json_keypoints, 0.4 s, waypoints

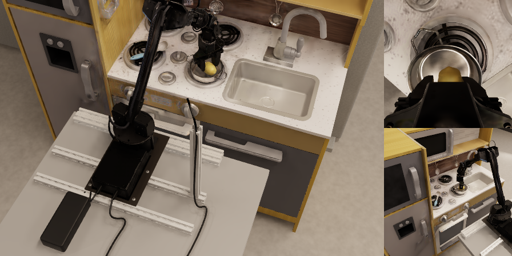R 367 -63 125, 0 0 -100, 77 -64 0, 38. Camera -637 -380 1186, 57 21 -79, 34 -94 0
{"arm": {"points": [366.2, -63.4, 244.7, 344.3, -44.9, 124.6, 389.1, -81.9, 124.8]}}

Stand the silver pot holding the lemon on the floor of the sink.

{"arm": {"points": [335.2, -34.0, 268.2, 320.6, -21.7, 148.0, 352.0, -48.2, 148.5]}}
